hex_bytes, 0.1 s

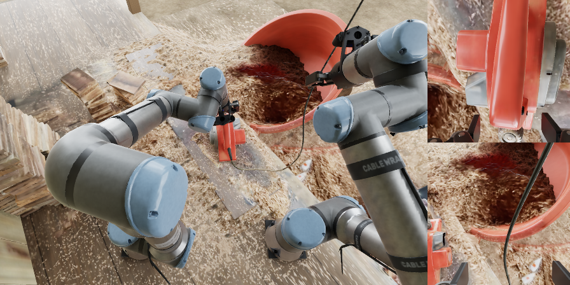R 346 509 522, 0 86 52, 100 0 -1, 88. L 53 779 613, 17 95 28, -97 21 -12, 69. Camera 926, 1 85 52, 100 -1 0

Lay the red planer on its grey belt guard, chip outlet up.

8008008008008008000007FB7FE84C80080080038A
